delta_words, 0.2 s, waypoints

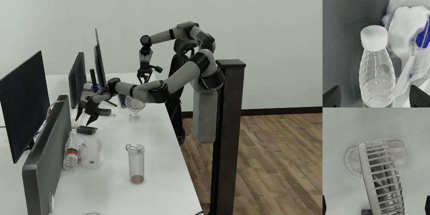R -100 624 2152, -1 100 0, -22 0 -98, 80. L -393 684 1673, -54 84 0, 81 52 26, 55. Base. Camera 864, 0 34 94, 100 0 0

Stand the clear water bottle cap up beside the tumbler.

R right 0 tipaway 0 open 1 L down 1 away 8 tipaway 1 ccw 1 tipleft 1 open 1 B500500500
